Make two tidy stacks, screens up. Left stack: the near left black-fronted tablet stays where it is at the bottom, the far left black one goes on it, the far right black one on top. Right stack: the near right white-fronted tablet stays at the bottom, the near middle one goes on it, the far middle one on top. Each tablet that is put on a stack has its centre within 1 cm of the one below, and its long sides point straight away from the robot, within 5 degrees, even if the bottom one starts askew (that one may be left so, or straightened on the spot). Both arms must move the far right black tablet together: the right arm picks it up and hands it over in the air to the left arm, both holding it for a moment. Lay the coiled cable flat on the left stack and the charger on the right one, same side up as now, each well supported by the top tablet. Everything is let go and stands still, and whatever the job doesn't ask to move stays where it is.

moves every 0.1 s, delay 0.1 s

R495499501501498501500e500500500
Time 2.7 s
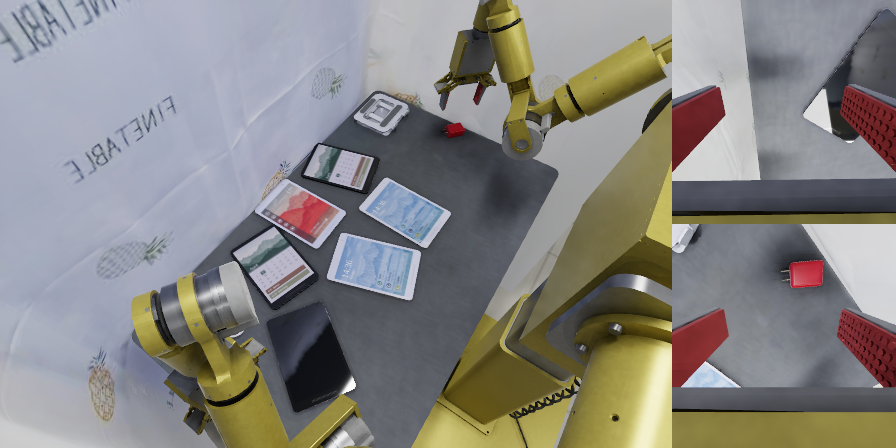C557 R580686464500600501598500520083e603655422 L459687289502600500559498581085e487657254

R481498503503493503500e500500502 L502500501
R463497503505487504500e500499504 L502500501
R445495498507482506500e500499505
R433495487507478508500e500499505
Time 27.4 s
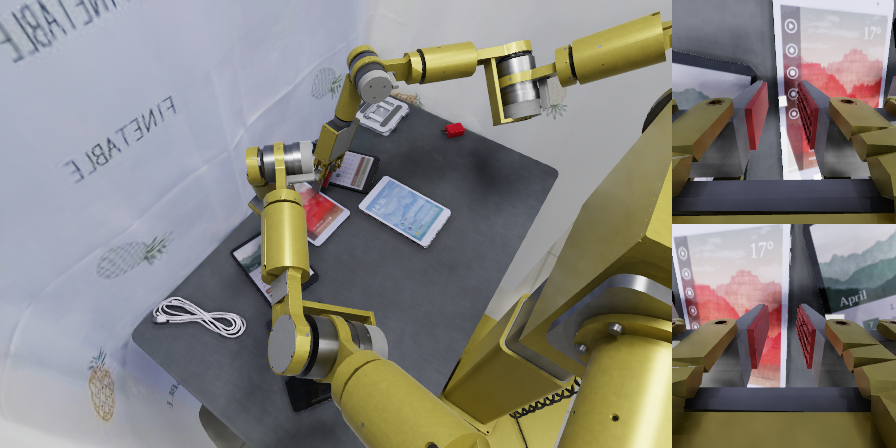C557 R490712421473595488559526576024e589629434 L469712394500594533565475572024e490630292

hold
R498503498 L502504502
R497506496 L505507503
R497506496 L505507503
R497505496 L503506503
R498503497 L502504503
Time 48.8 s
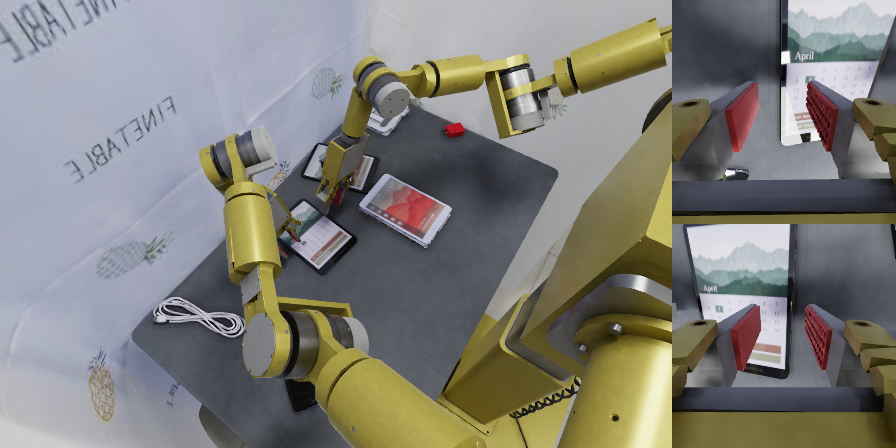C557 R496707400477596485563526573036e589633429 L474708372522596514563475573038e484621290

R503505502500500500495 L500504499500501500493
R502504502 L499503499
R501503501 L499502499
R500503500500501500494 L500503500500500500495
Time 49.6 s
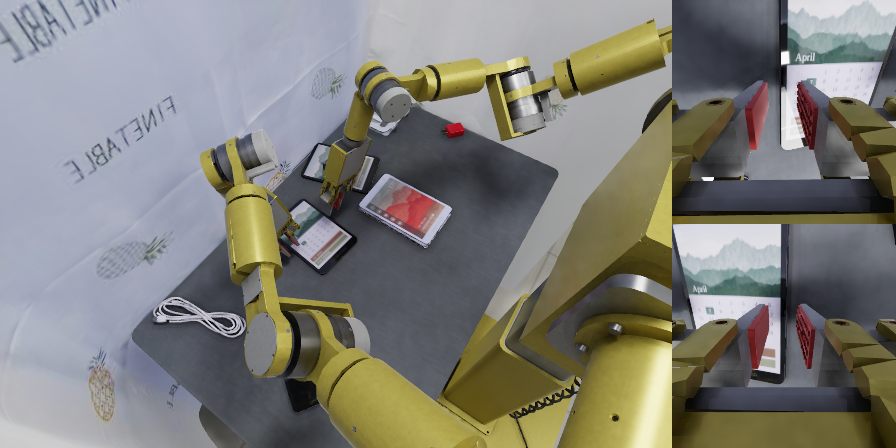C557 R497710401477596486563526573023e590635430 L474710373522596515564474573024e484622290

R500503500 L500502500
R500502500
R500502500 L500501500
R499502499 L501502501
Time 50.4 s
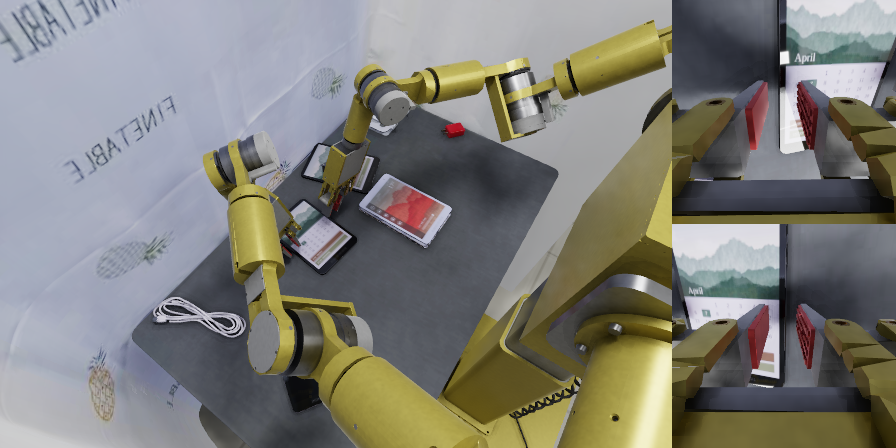C557 R497711401477596486564526573023e590635429 L475711373523596515564474573024e485622291

R499501498 L501502501
R499501498 L502502501
R499502499 L502502501
R499502499 L501502502
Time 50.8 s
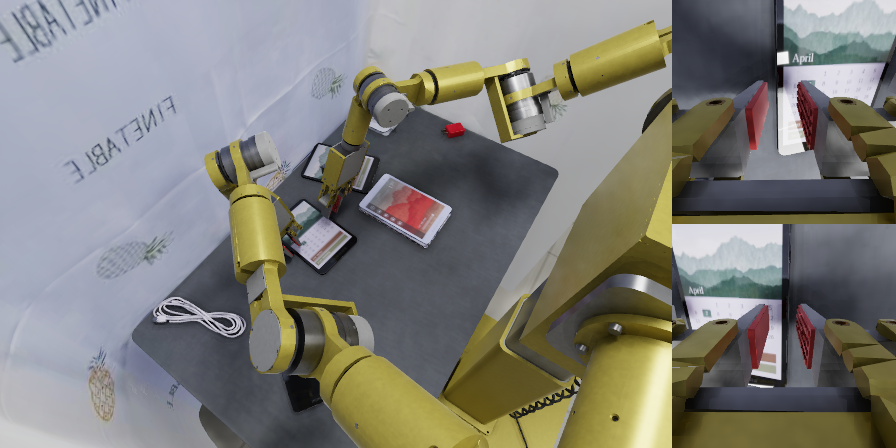C557 R496712400477596486564526573023e590635429 L475712374523596515564474572024e485622292

hold
hold
hold
hold
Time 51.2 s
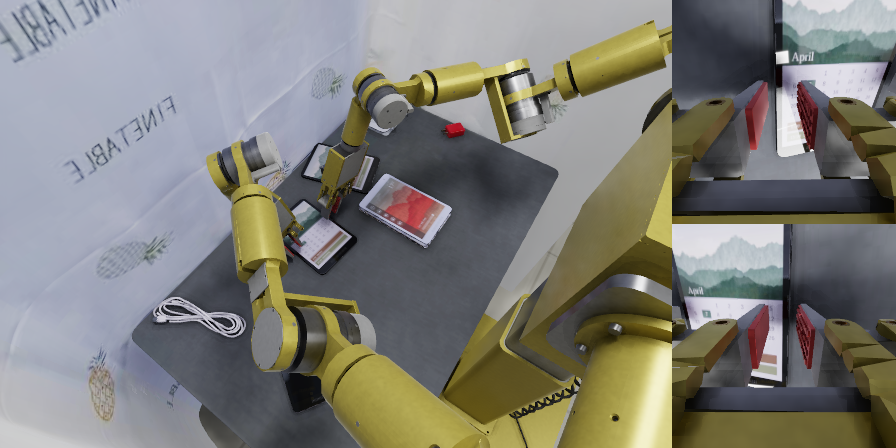C557 R496712400477596486564526573023e590635428 L476713374523596515564474573024e486622292

hold
R499504498 L501504501
R497507497 L502508502
R497507497 L503507503
R498505497 L503505503
R498503497 L503503502
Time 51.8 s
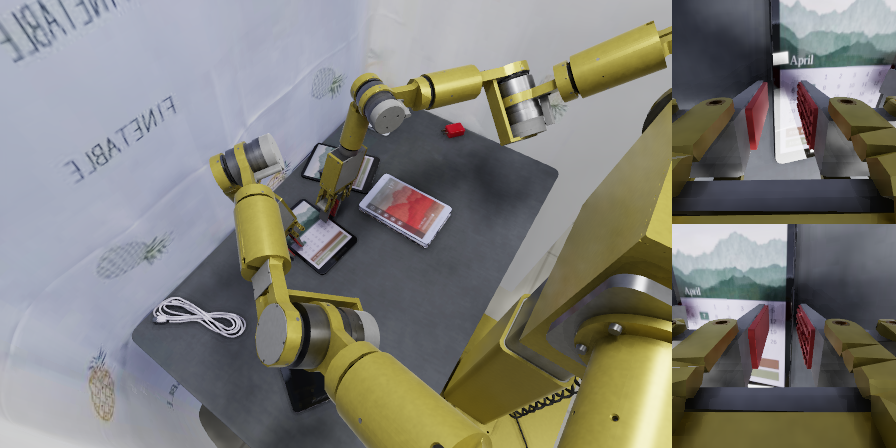C557 R495715399477596486563526573023e589635427 L476715375523596515564474573024e487622293

R498502497 L502502502
R498501497 L502501502
R498500497 L502500503
R497499497 L503500503
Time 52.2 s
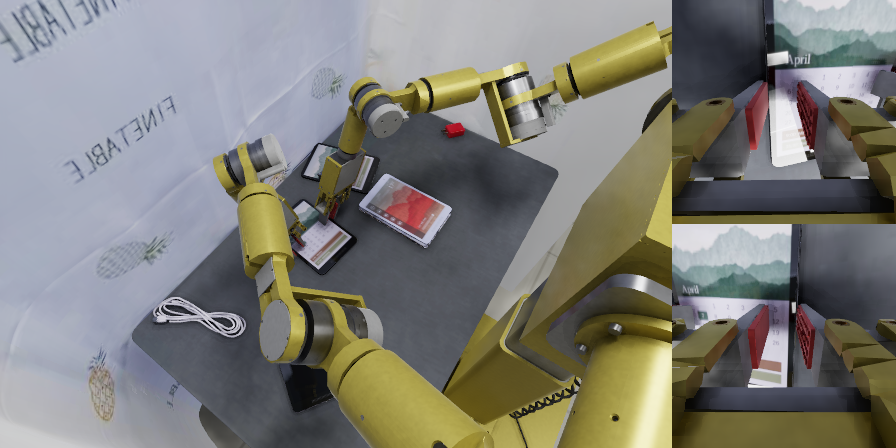C557 R494716398477596486564526573023e588635425 L477716376522596514564474573024e488622294

R497499497 L504499503
R496497495 L504497504
R495495494 L505495506
R496492496 L504493504
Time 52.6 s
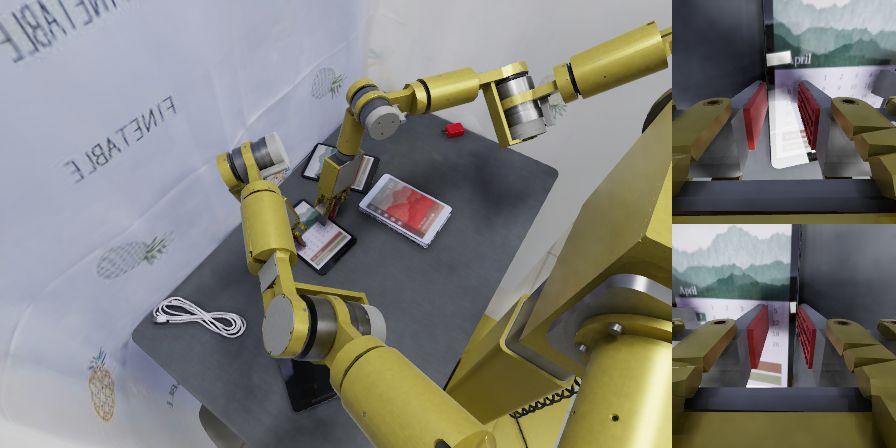C557 R494716398479597487564524573025e587634424 L477716376522597513564476573025e489621296

R498490498 L502491502
R498488498 L502489502
R498487498 L502487502
R498492498 L502492502
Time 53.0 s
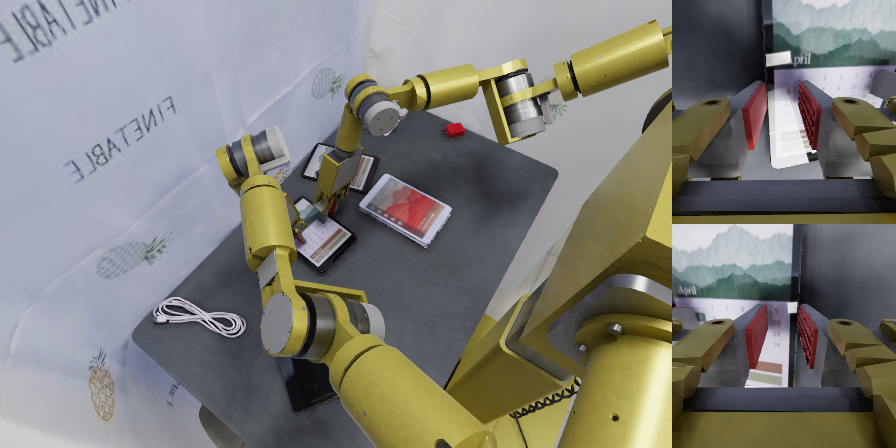C557 R494713398479597487564523574026e586632424 L477712376521597513564477573026e488620296

R498497498 L502497502
R499498498 L502499502
R499498498 L502499502
R498499498 L502499502
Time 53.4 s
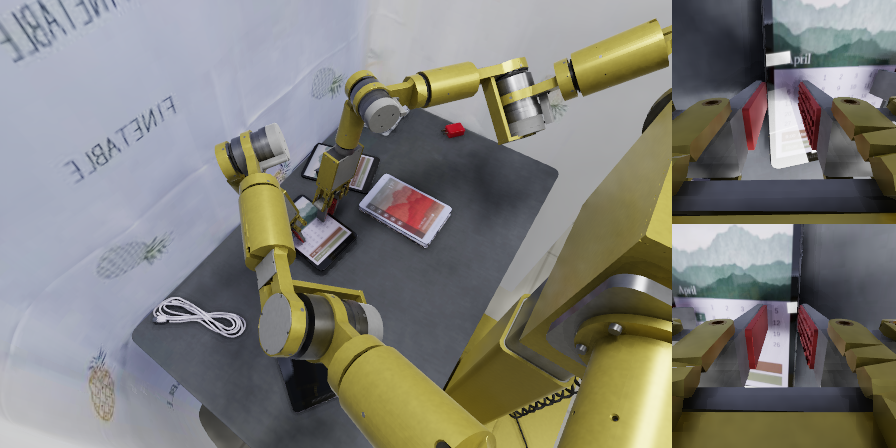C557 R494711398479597487564523573026e586632424 L477711376521597513564477573026e488620295

R498499498 L502499502
R499498498 L502499502
R499499498 L502499502
R499499498 L503500501
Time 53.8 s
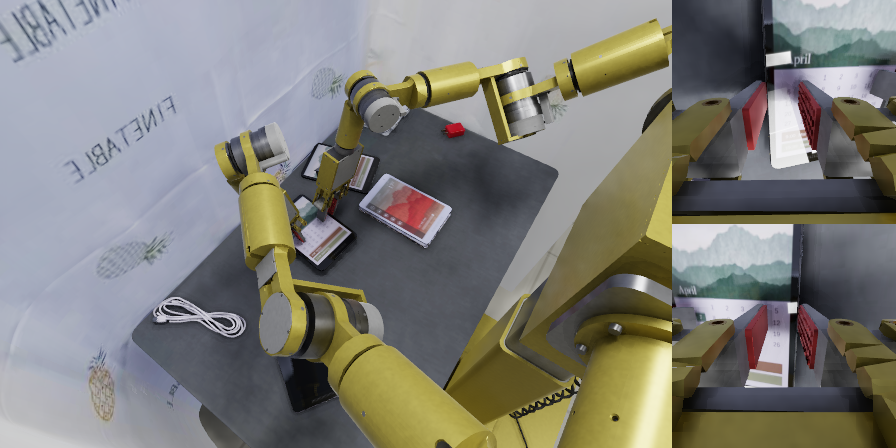C557 R494711398479597487564523573026e586631424 L477711376521597513564477573026e488619296

R499499498 L503500501
R498499498 L502499502
R498499498 L502499502
R499498498 L502499502
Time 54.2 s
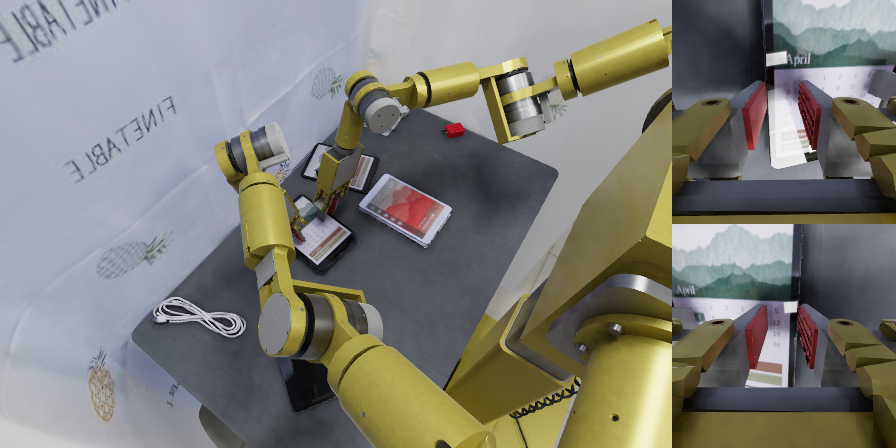C557 R494712398479597487564523573026e586632424 L477711376521597513564476573026e488619295

R499498498 L502499502
R498499497 L502499502
R498499498 L502499502
R499499498 L502499502
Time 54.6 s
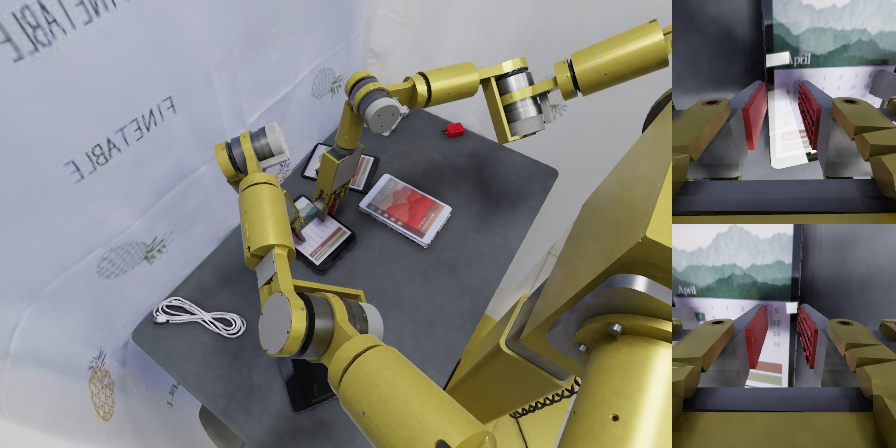C557 R494711398479597487564523573026e586632424 L477711376521597513564477573026e488619295

R499498498 L502499502
R498498498 L502499501
R498498492498500501500 L503499496
R499498486497499502500 L503499490
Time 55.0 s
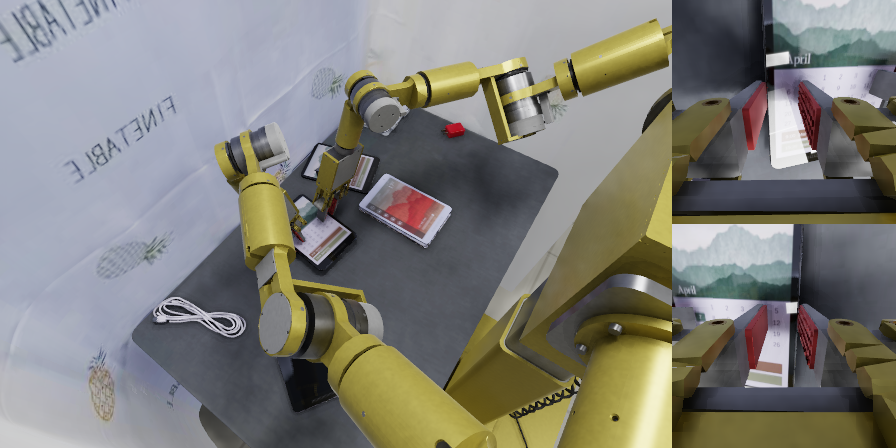C557 R494711398479597487564524573026e586632424 L477711376521597513564476573026e488620295

R499498484497499502500 L502500487
R499498484497499502500 L502500487500499501500
R498498484497499503500 L502500487
R498498484497499503500 L502500487
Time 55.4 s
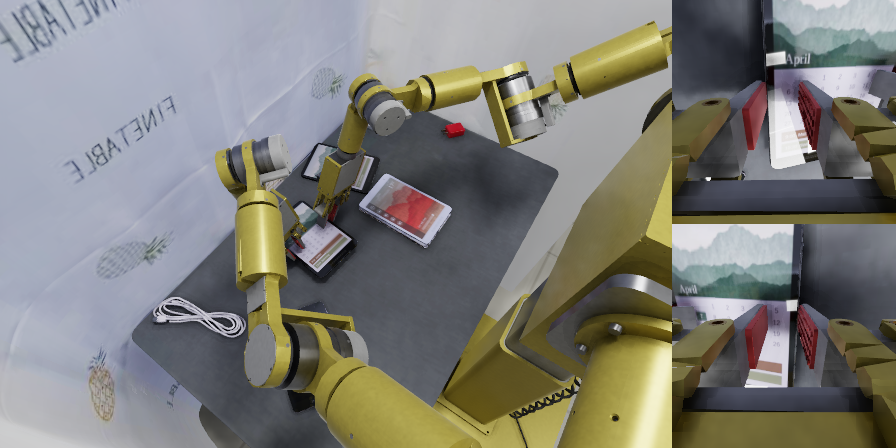C557 R494711392477596483562528573026e588634424 L477710370520597513564477574026e483626287

R499498484497499502500 L502500488
R499498484497499502500 L502500488
R499498484497499503500 L502500487500499500500
R499498484498499503500 L502499487e499514488
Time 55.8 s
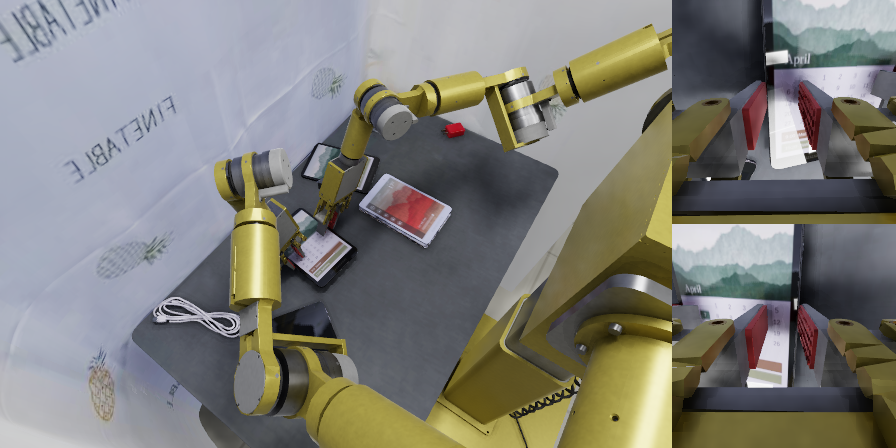C557 R494711387474594480560532573026e589637424 L477710364519597513563478574026e480630281

R499498484498499502500 L502499488e501514489
R498497485497499502500 L503500489
R498498490 L502500493
R499498490498500502500 L502500494500500500500
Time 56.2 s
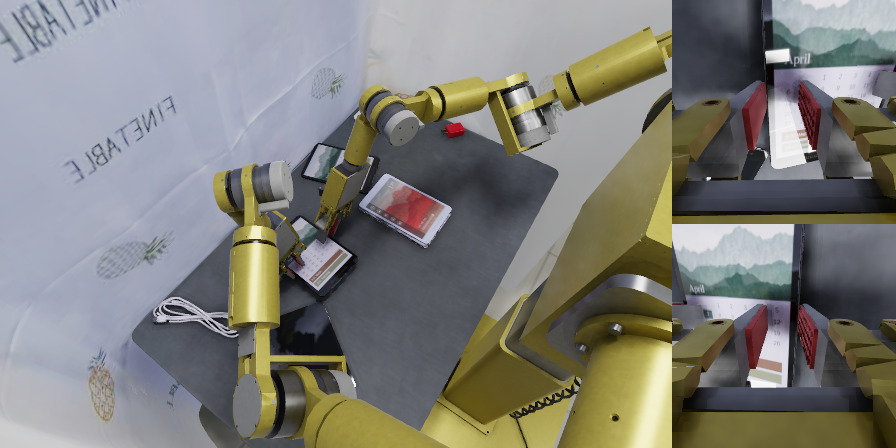C557 R494711381472593477559536573026e590640423 L478710359519597513562478575026e479635276

R499498488 L503500493
R499498489498499501500 L503500493
R498497490498499502500 L502500493500499500500
R498498490 L502499494
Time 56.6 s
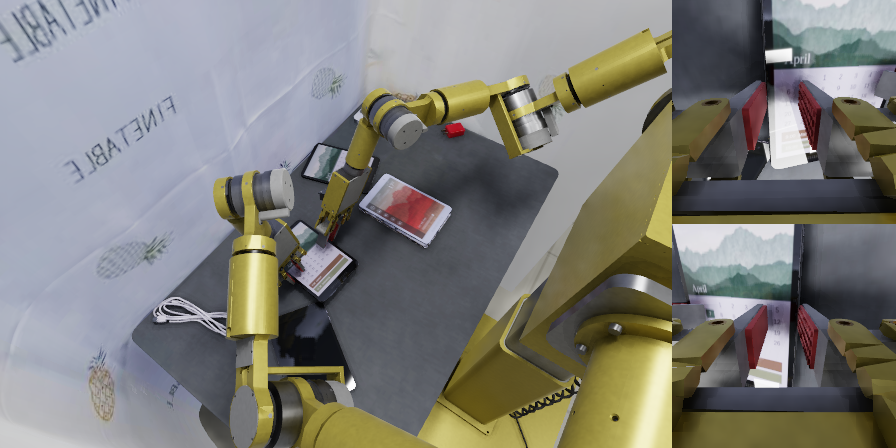C557 R494711378470592475557538572026e591641423 L478710356518598512562479575026e478637273

R499498490498500501500 L502499494
R499498491 L502500495e503507497
R499498492498500501500 L502500496e504507498
R498498492 L503500497
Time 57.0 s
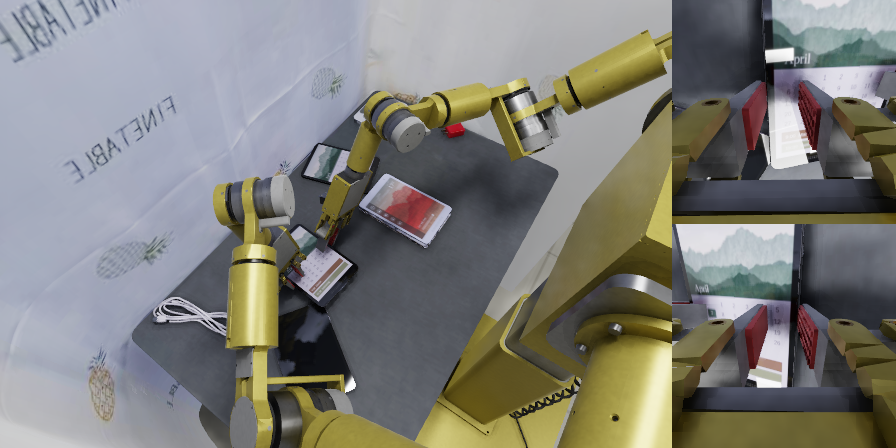C557 R494711375469591473557540572026e592643422 L478710353518598512562479576026e478639270

R498498493498500501500 L502499497
R499498493 L502499497
R499498493499500502500 L503499497
R498498494 L502500498
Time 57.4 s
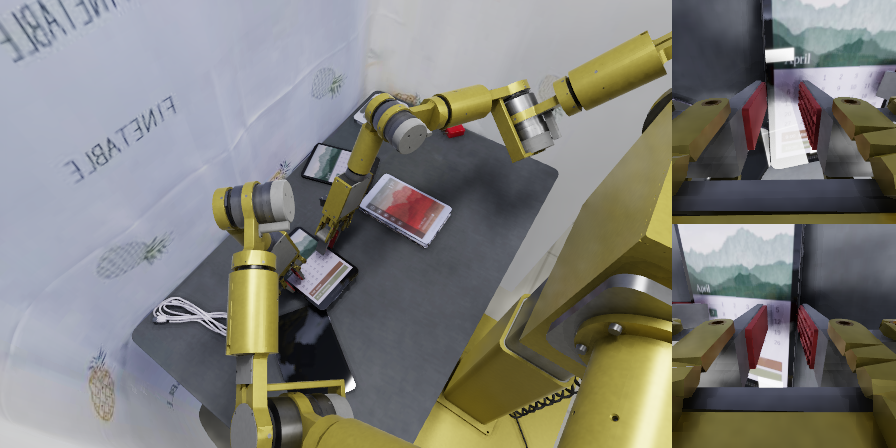C557 R494711373468591472556542572026e592643422 L478710351518598512562479576026e478640269

R499498495 L502500499
R499498495498500500500 L502499499500500500500
R498498495 L502499499
R498498495 L502500499
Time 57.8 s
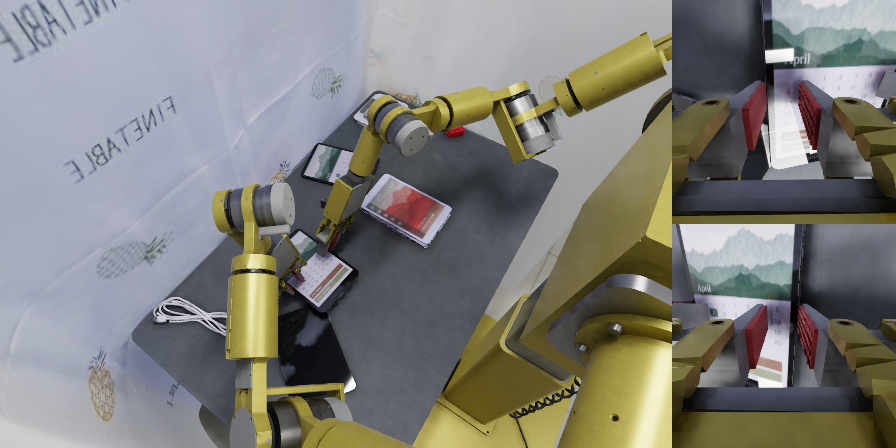C557 R494711372468590471556542572026e593644422 L478710350518598512562479576026e478641268

R499498495499500501500 L502500499
R499498495 L502499499
R499498495 L502499499
R498498495 L502500499
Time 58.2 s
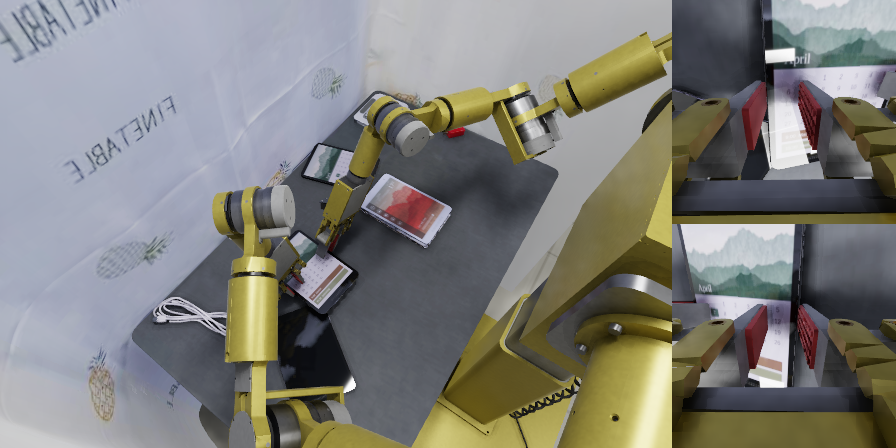C557 R494711371468590471555543571026e593645422 L478710349518598512562480576026e478641267

R498498496499500501500 L503500499
R499497495 L503499499
R499497495 L502499499500499500500
R498498495498500501500 L502499500
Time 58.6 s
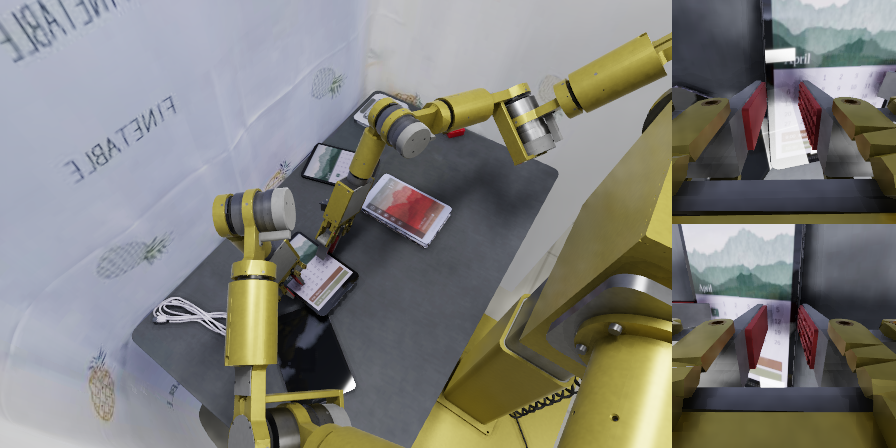C557 R494710370467590470555543572026e593645421 L478710348518598512561480576026e478641266

R498498496 L502500500
R499498497 L502500501
R499498497 L502499501
R499498497 L502499501
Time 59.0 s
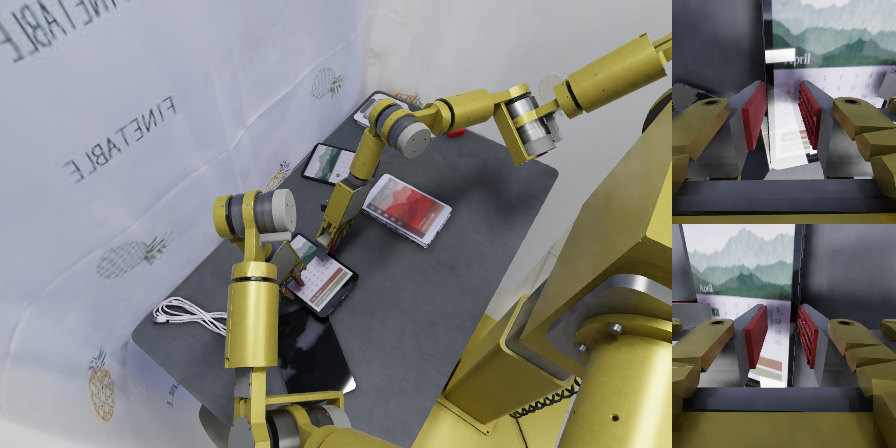C557 R494711370467589470554544571026e593645421 L478710347517598512561480577026e478642266

R499498497 L502499502
R499498498 L502500502
R499498498 L502500501
R498498498 L502499501
R498498498 L502499502
R499498497 L502499502
R499498497 L502499502
R499498498 L503500502
R499498498 L503500501
R499498498 L502499502
R498498497 L502499502
R498498497 L502499502
R499498498 L501498503e506505505
R499497497 L501498505501501500500e519517513
R499497498 L503499503e530526518
R499498498 L506501501500499498500e527521515
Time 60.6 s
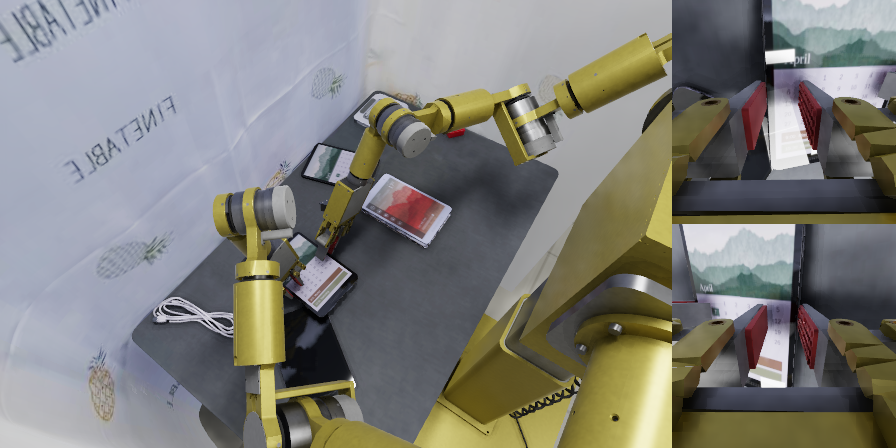C557 R493710370467589469555545571026e593645421 L477710347517598511562481576026e482646268

R499498497 L506501501e513509508
R499498498 L504500502
R498498498 L502499502
R498498497 L502499502
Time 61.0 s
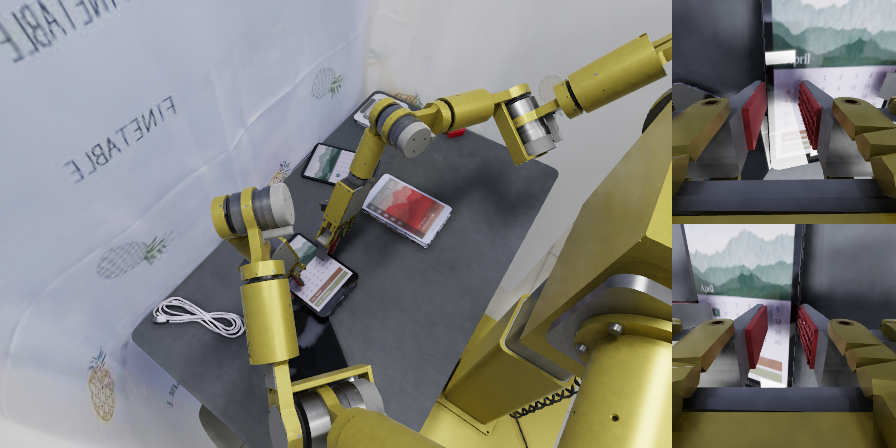C557 R494710370467589469554545571026e593645421 L478710347518598512561480577026e488650271

R499498497 L502499502
R499498497 L502500502
R499498498 L502499502
R499498498 L502499502
R498498498 L502499502
R498498497 L502499502
R499498497 L502500502
R499498498 L502500502
R499498498 L502499501
R498498497 L502499501
R498497497 L502499502
R499498498 L502499502
R499498492499500501500 L502499496
R499497486498499502500 L502500490
R498497484497499503500 L502500488
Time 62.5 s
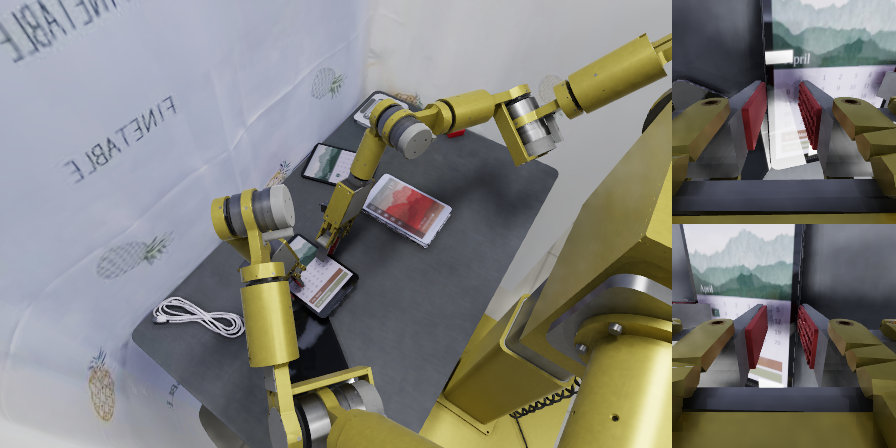C557 R494710368466589469554545571026e593646421 L478710346518598512561480577026e488651270

R498498485497499502500 L502500488500499500500
R499498489 L502500493
R499497490498500501500 L503500494
R499498489497500502500 L502500493
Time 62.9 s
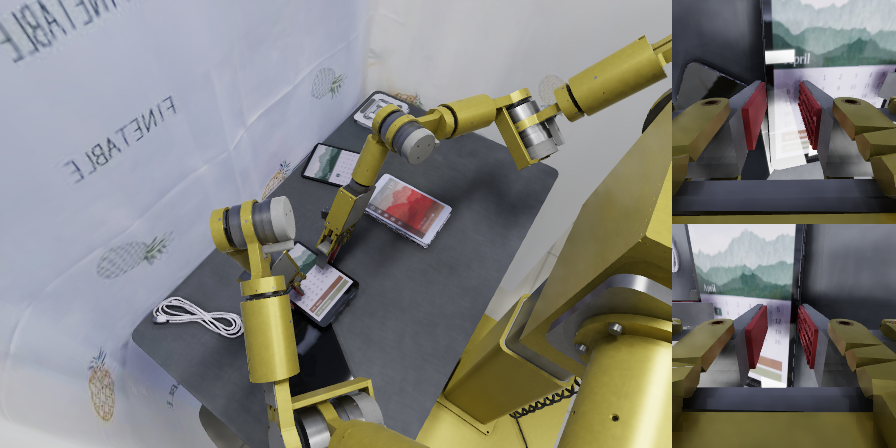C557 R494710364465587466552548571026e594647420 L478710341518598512560480578026e488653266

R498498489497500502500 L502500493
R498498489 L502499493
R499497489498500501500 L502499494500500500500
R499497490 L502500494
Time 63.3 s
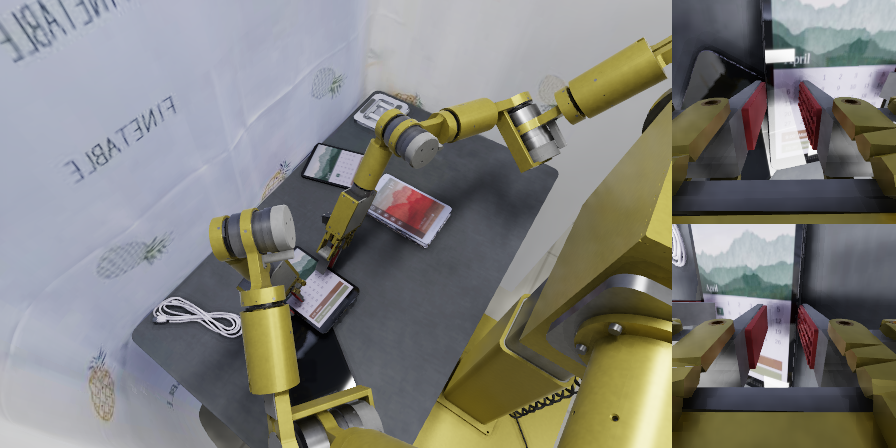C557 R494710360464586464551551570026e595649419 L478710337517598511560480578026e488655264

R498498492498500501500 L502500496
R498498492 L502500496
R499497492498500501500 L502500496
R499497492 L502500497500499500500
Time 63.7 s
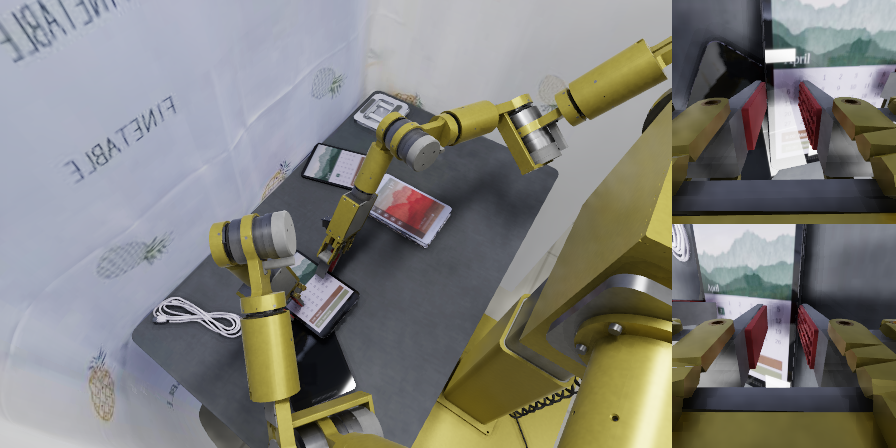C557 R494710358463585462550552569026e595650419 L478710335517598511559481578026e488656262

R499498493499500501500 L502499497
R498498494 L502499498
R498497494498500501500 L501500498
R499497494 L502500498
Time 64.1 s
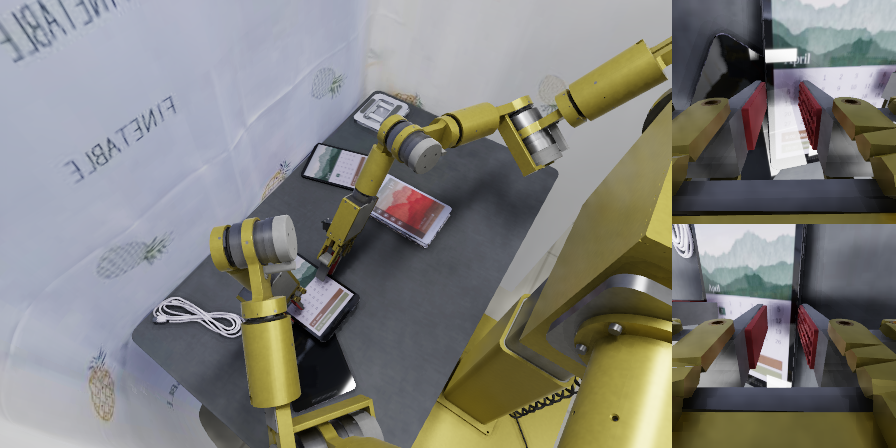C557 R494710356463584462549553569026e596650418 L478710333517598511559481579026e488656261

R499498495 L502500499
R499498495 L502500499
R499497495499500501500 L502499499
R499497495 L502499499
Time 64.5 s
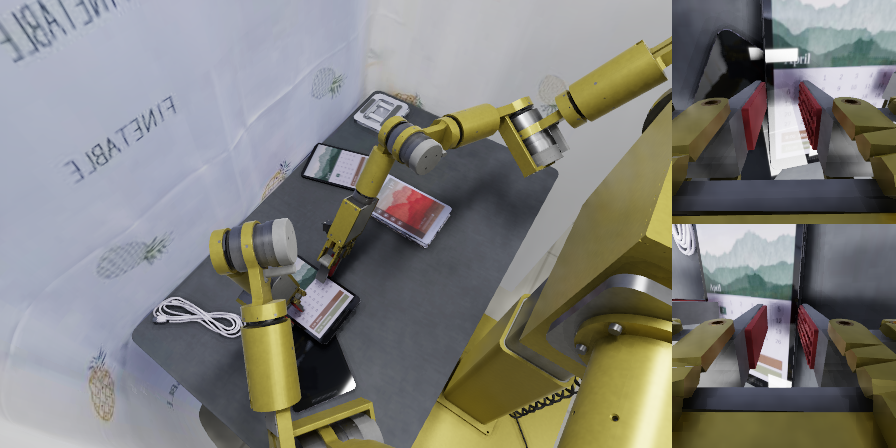C557 R494710355462584461549554569026e596651418 L478710332517598511559481579026e488657260

R498498496 L502499499
R498498495 L502500499
R499497495498500501500e502504496 L502500499
R499497495e503504496 L502500499
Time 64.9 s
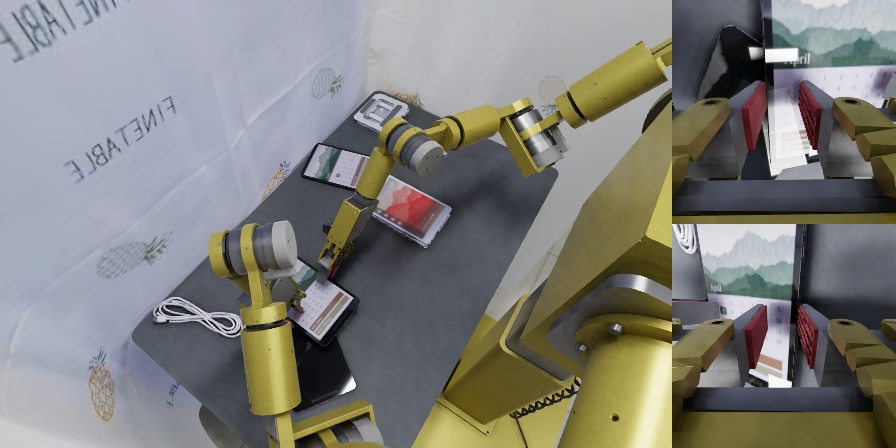C557 R494710354462583460548555569026e596651417 L478710331517598511559481579026e488657259

R499498495 L502500499
R499498495 L501500499
R498497495 L502499499
R498497496 L502499500
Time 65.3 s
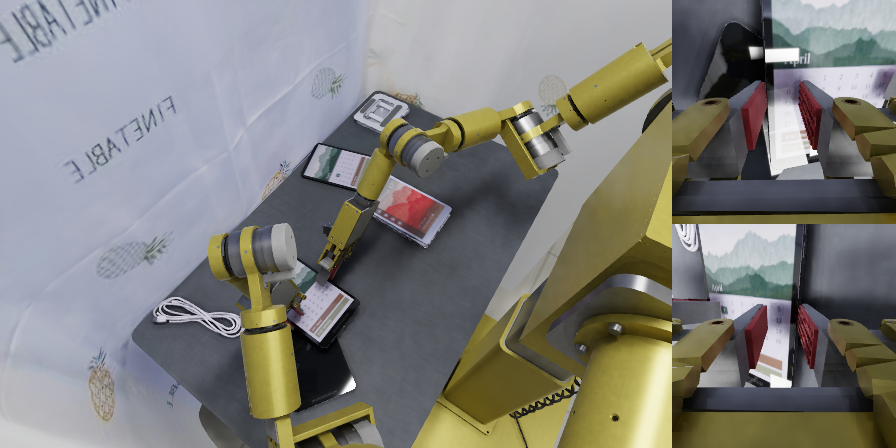C557 R494710353462583460548555568026e597652416 L478710330517598511559481579026e488658258

R499498497
R499498497 L502500501
R499498498 L502500501
R499498498 L502499502
R498497498 L502499502
R499497498 L502500502
R499498498 L502500502
R499498497 L501499501
R499497497 L501499501
R498497498 L502500502
R499498498 L502500502
R499498498 L502499502
R499497498 L502499502
R499498498 L501499503e507504506
R498498498 L500498504501500501500e520510517
R499498498 L502499503e531514524
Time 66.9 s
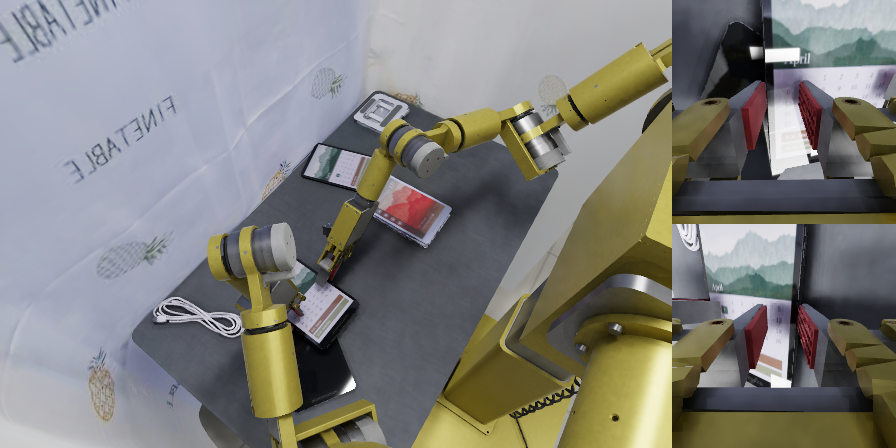C557 R493710353461583459548556568026e597652416 L478710330516598511559482578027e490659260

R499497497 L506501501500499499500e527511521
R499498497 L506501502e513504511
R499498498 L503500502
R499497498 L502499502
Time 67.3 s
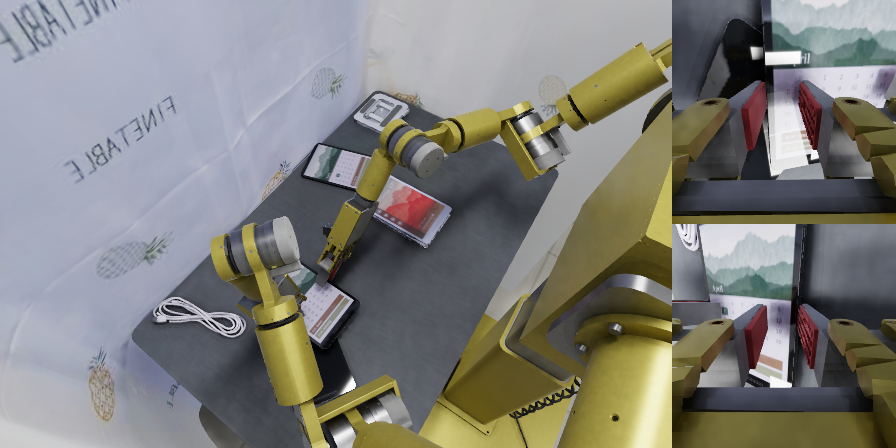C557 R494710353462583460548555568026e597652416 L479710329516598511558482579027e498662266

R499497498 L502499502
R499498498 L502500502
R499498498 L502500502
R499498497 L502499501
R499498497 L501499501
R499497498 L501500502
R499497498 L502500502
R498498498 L502499502
R498498498 L502499502
R499497498 L502500502
R499497498 L502500502
R499498492498500502500 L501499496
R499497486497499503500 L501499490
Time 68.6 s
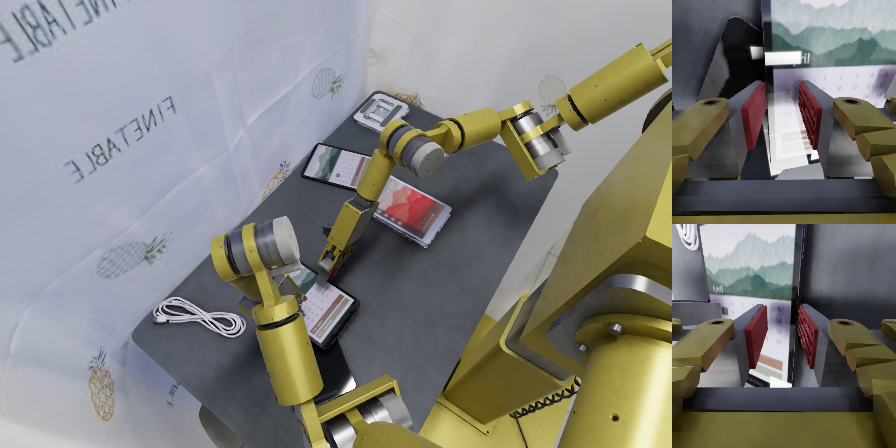C557 R494710353461583459547556568026e597652416 L479710329516598511558482579027e498663265

R498497484497499502500 L502500487
R499498484497499502500 L502500487
R499498484497500502500 L502501488500500500500
R499498484497500502500 L502501488
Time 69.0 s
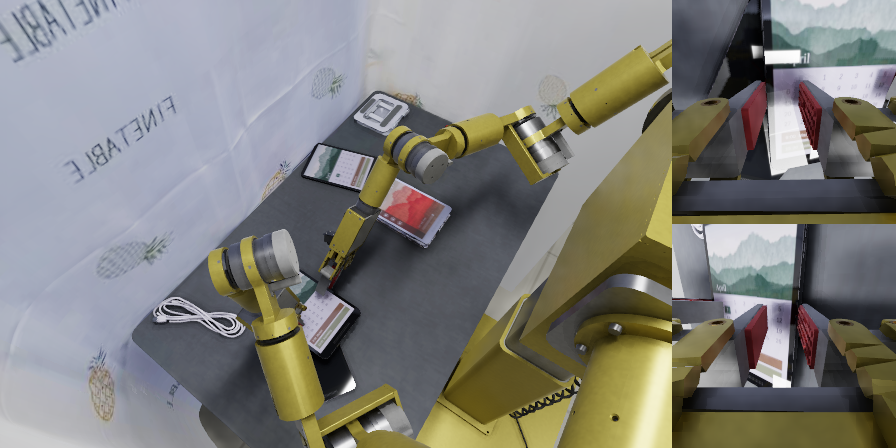C557 R494710347459580456545560567026e598655415 L479710324516598511558482580027e499665262

R499497484496499502500 L502500488
R499497484496499502500 L501500487500500500500
R498497485497500502500 L501500487
R499497485497500502500 L501500487500500500500
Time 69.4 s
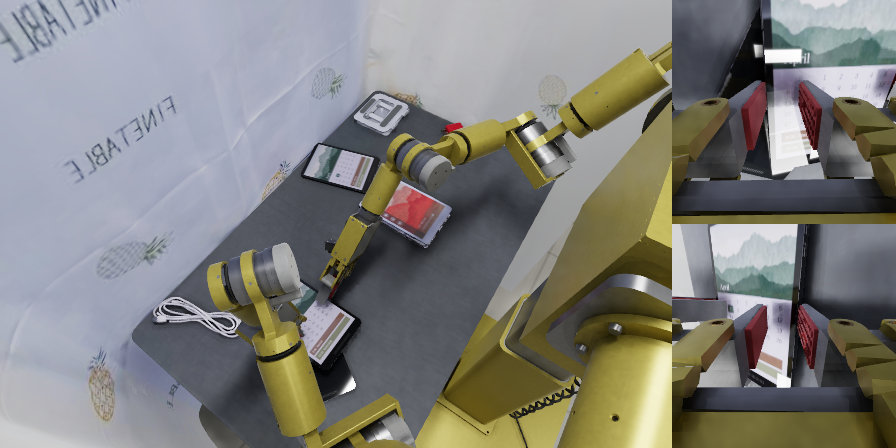C557 R494710342458577452542563565026e600657413 L479710318515598510557483580027e500666258

R499497484497500502500 L502500488
R499498485497499502500 L502500488500500500500
R500498485497499502500 L501500487
R499498485497500502500 L501500487500500500500
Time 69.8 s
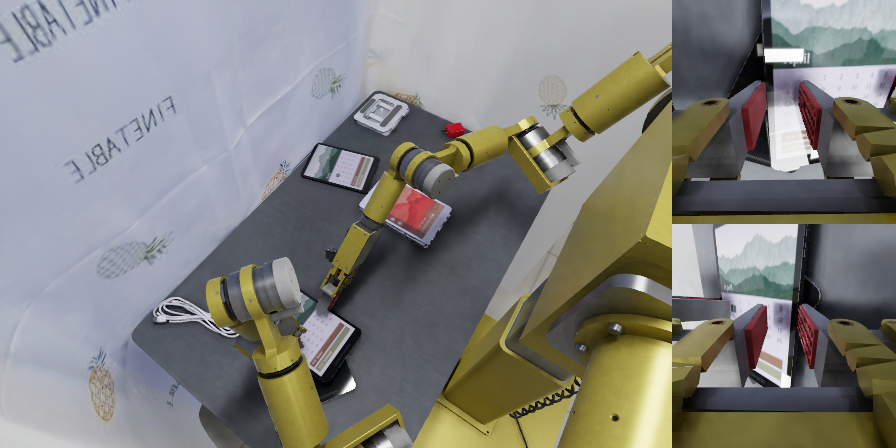C557 R494710336456574449540567563026e601658411 L479710312515598510557483581027e500668255

R500498485497500501500 L501501487
R500498485497499501500 L502501488
R499499486497499502500 L501502488499500500500
R500502488497500502500 L501504488
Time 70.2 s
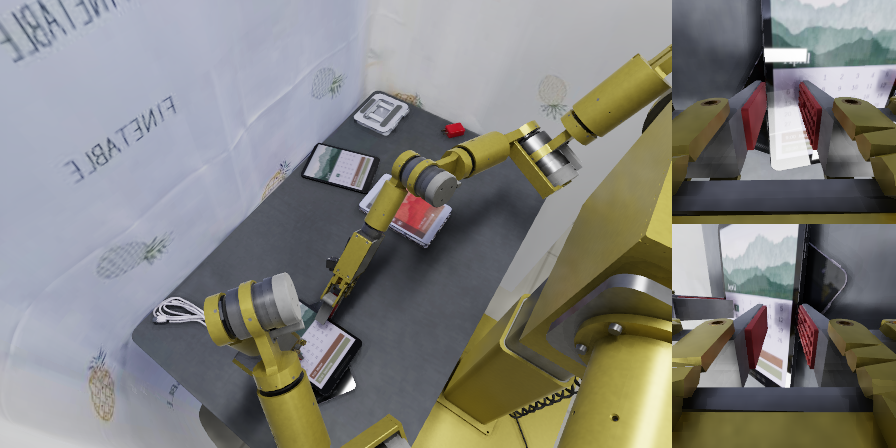C557 R494710330455571446538570561026e602660408 L479710306515598509556484581027e501669251

R500501492e505505492 L501503494
R501502496 L501503497
R501504497 L500505496
R500505498 L500505497500500500504
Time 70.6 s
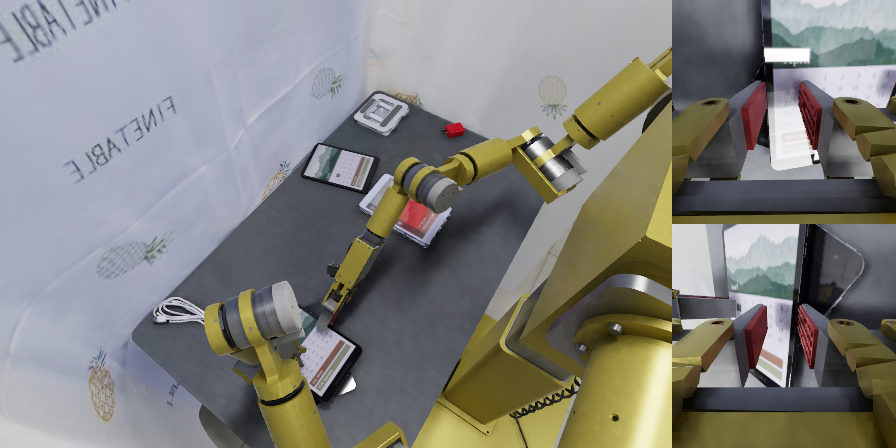C557 R494711328454569445536572560026e603661406 L479712303515598509556484581027e502670249

R500504500 L500505498e506503501
R501501501499500500511 L499503498501500500511e506503502
R502498502499500500512 L499501498501500500509
R502492502500500500512 L499495498500500500508
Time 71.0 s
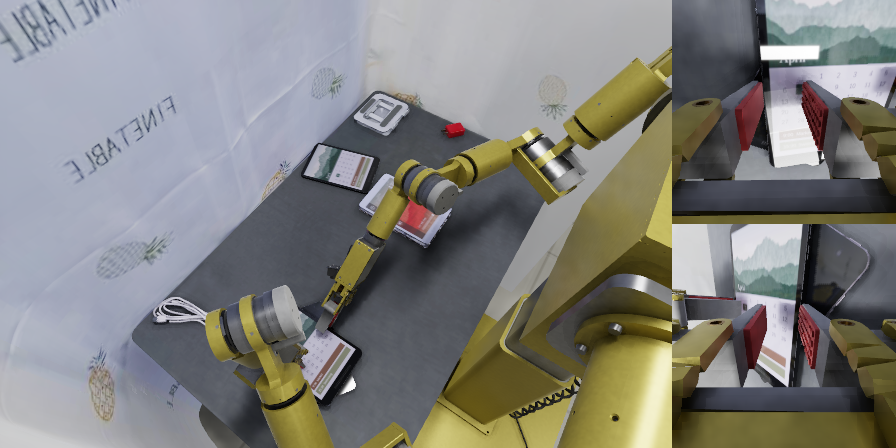C557 R494711327454568443536573559030e604662406 L480713303515598510557483580034e504671248

R501488501500500500506 L499489498
R500487501 L499487499
R500487501 L499486500
R500486501 L499486500
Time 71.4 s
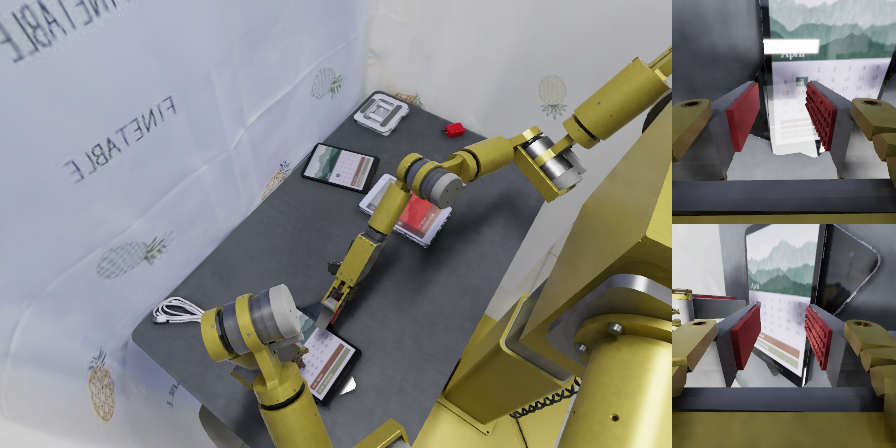C557 R494706327454568443535573558037e604661407 L480709302515598509557483580038e503670250

R500485501 L498486500
R500492501 L499492500
R500498501 L499497501
hold
